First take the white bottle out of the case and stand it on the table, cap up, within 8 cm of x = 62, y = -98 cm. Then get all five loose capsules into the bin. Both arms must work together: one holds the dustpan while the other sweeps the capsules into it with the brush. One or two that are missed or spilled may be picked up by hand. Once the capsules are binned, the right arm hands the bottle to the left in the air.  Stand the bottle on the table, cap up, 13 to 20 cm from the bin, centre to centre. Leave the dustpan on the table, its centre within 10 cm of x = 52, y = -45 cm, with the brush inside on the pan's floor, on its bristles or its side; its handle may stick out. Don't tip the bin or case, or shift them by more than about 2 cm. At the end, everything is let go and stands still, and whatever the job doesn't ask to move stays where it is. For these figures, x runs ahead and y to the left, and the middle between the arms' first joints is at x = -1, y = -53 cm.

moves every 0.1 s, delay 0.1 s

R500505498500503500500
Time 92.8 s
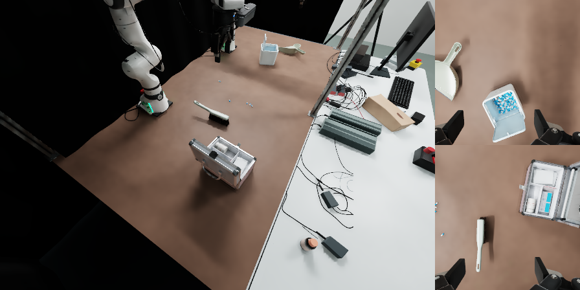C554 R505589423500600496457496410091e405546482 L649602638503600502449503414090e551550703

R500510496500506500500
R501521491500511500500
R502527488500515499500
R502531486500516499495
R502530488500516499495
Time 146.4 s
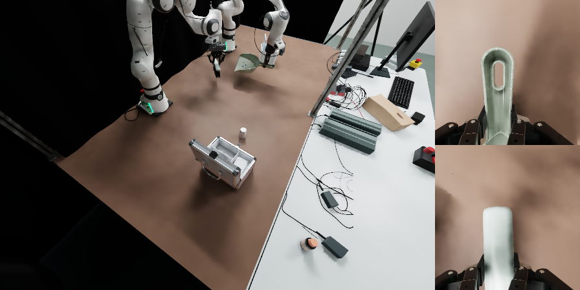C554 R497683574502599485402500482038e427554507 L595681582492599514471511405032e555565672

L528488497504515501490
L530487498504515501490
L530487497504515500490
L528487497504516500490
L527488497504516500490
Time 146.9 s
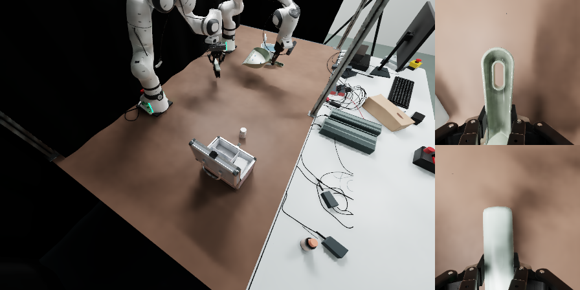C554 R497683574502599485402500482038e427554507 L611674582498597523445518418032e560571668

L529488498504515500490
L527487499503516498490
L523486499503517497490
L519485501502517495490
L518485501501517494490
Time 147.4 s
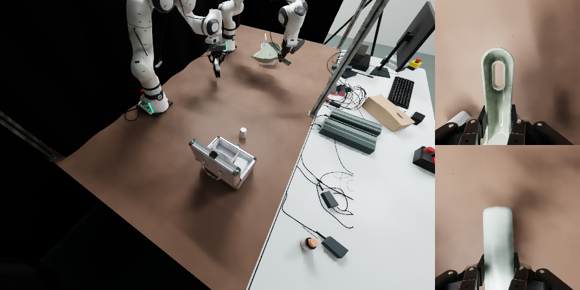C554 R497683574502599485402500482038e427554507 L625668582510596528425525439032e562575666

L517485502501517493490
L516486504501517494490
L517486503501517494490
L518486503501518494490
L518486504501518493490
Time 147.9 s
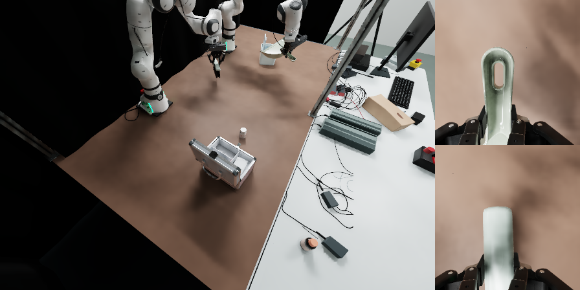C554 R497683574502599485402500482038e427554507 L634660583527593524414535463032e560570669

L516487504500517493490
L515490511499513494490
L513493517499509495490
L511497525499505496490
L508499528498503496490
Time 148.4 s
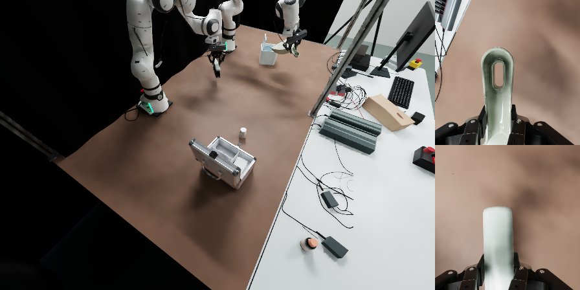C554 R497683574502599485402500482038e427554507 L643655589543589516412545484032e556562679

L508500531497502496490
L508500531496501495490
L506499529496501496490
L504497527496502496490
L500491521493503496490
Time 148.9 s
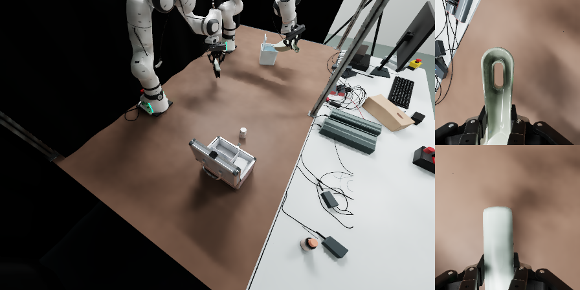C554 R497683574502599485402500482038e427554507 L648654605550586510415551483032e551554690

L496487517491503496490
L491484513489503497490
L490483512489503497490
L490483511489504498490
L490484512489504498490
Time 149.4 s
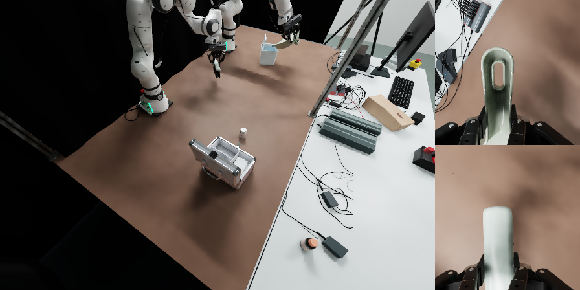C554 R497683574502599485402500482038e427554507 L645646611555583493418552478032e542548701

L492486511490503499490
L492488512491503499490
L493489511491503499490
L493489512491503499490
L494489513491503500490
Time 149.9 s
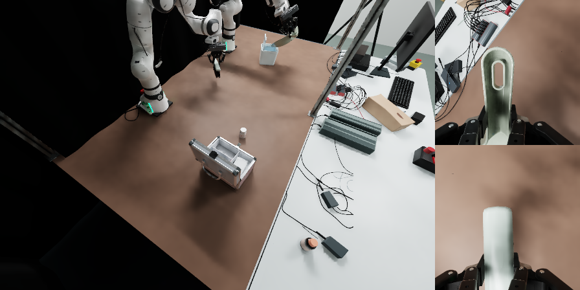C554 R497683574502599485402500482038e427554507 L642639616557579476418551473032e533545712

L494488512491504500490
L494489512492504500490
L493490511492503500490
L494492507494502500490
L496495505496502500490
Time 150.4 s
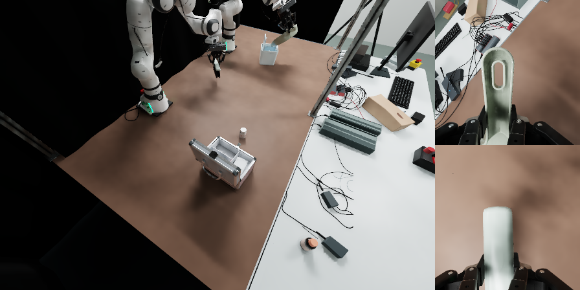C554 R497683574502599485402500482038e427554507 L640634622556574462417547470032e528544720

L498498501
hold
hold
hold
hold
L499499496
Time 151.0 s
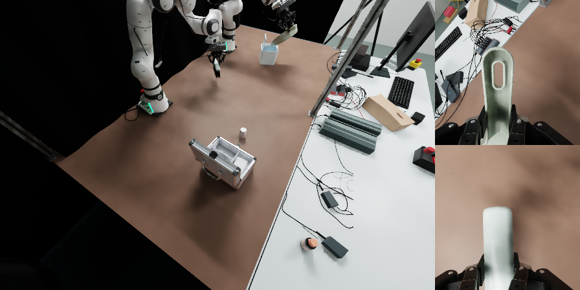C554 R497683574502599485402500482038e427554507 L639633623555573460417547470032e527545721

L498499492501500501490
L498500481504499504490
L498500472506498505490
L499499465506499506490
L499500467506498506490
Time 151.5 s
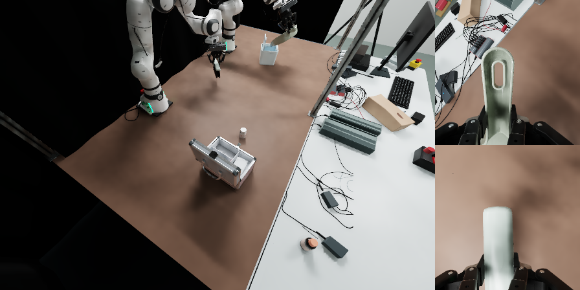C554 R497683574502599485402500482038e427554507 L637633614552578465415544472032e530545717

L501506471506495507490
L502509472505492506490
L505517476503488507490
L507522480502484508490
L508524481502483508490
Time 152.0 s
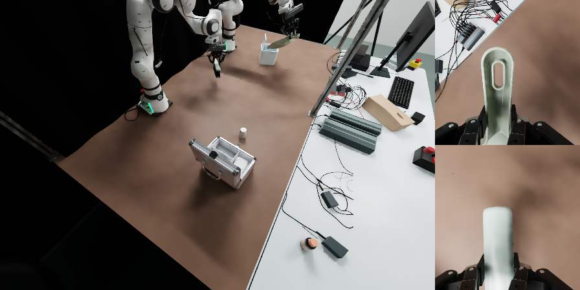C554 R497683574502599485402500482038e427554507 L638638601545587478414535462032e539547704

L507523479502483507490
L507523479502483507490
L507523480502483508490
R501500500 L507523480501483508490
R501500499 L507523480501483508490
